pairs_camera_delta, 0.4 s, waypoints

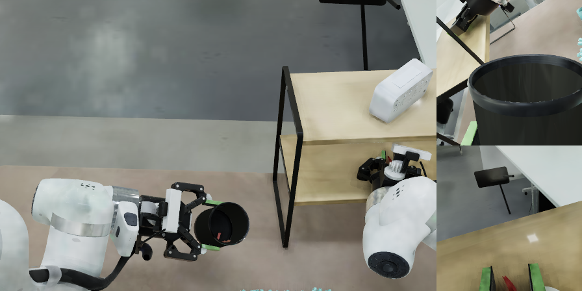R 378 29 1236, 27 -51 82, 96 20 -19, 32. L 3 157 1100, 93 18 31, -9 95 -28, 80. Camera 1075, 0 -70 -71

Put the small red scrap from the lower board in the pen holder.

R: position x=+0 y=+0 z=+1 rotation rx=+0.1 ry=+0.0 rz=+0.0 grip=-31 | L: position x=+0 y=+0 z=+0 grip=-40
